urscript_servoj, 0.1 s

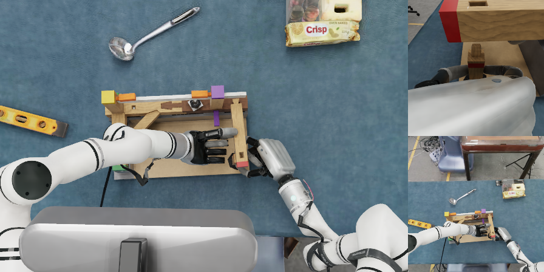R joints 40 -99 -16 -78 -63 72 26, 336 -128 43, -4 87 -49, 100 5 1, 22, tips 4 99 116, -9 120 146, -17 78 93, -35 75 87, -51 83 81. L joints -85 -94 -15 -63 -147 22 68, 390 -116 124, 40 -92 0, 0 0 -100, 25, tips -2 90 118, 19 115 149, 18 81 75, 34 84 74, 51 87 68. Camera 226 -42 1136, 15 0 -99, 0 -100 0
servoj([0.6961, -1.7329, -0.2726, -1.3571, -1.1011, 1.2559, 0.4587]) # right
rq_move(203) # right
set_thumb([0.004, 0.099, 0.116]) # right
set_index([-0.009, 0.120, 0.146]) # right
set_middle([-0.017, 0.078, 0.093]) # right
set_ring([-0.035, 0.075, 0.087]) # right
set_little([-0.051, 0.083, 0.081]) # right
servoj([-1.4882, -1.6372, -0.2636, -1.1082, -2.5635, 0.3873, 1.1922]) # left
rq_move(192) # left
set_thumb([-0.002, 0.090, 0.118]) # left
set_index([0.019, 0.115, 0.149]) # left
set_middle([0.018, 0.081, 0.075]) # left
set_ring([0.034, 0.084, 0.074]) # left
set_little([0.051, 0.087, 0.068]) # left

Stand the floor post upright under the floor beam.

rq_move(255) # right
set_thumb([0.004, 0.098, 0.116]) # right
servoj([-1.4961, -1.6457, -0.2775, -1.0611, -2.5654, 0.4509, 1.2159]) # left
rq_move(255) # left
set_thumb([-0.002, 0.090, 0.119]) # left
set_middle([0.018, 0.080, 0.075]) # left
set_ring([0.034, 0.084, 0.073]) # left
